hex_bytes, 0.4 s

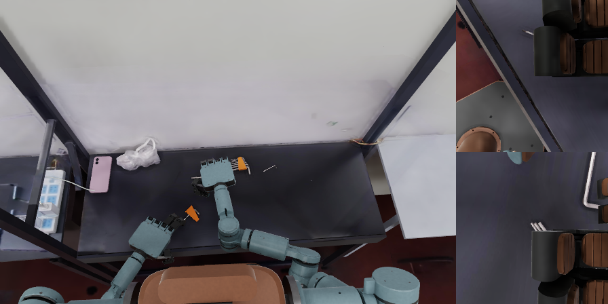R -54 1221 484, 2 97 -26, -23 -24 -94, 76, tips -75 -64 115, -94 -152 119, -71 -165 115, -14 -82 62, 6 -92 54. L -192 1242 271, -2 98 -18, 8 18 98, 117, tips -79 58 118, -105 188 105, -82 201 100, -12 82 61, 8 92 53. Camera 1284, 1 89 45, 100 -1 0

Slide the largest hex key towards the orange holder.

7847F17FA7C87DB88777B80080080080080080080080080080080080080080080080080080080080080034B800800800800800800800800800800800800800800800
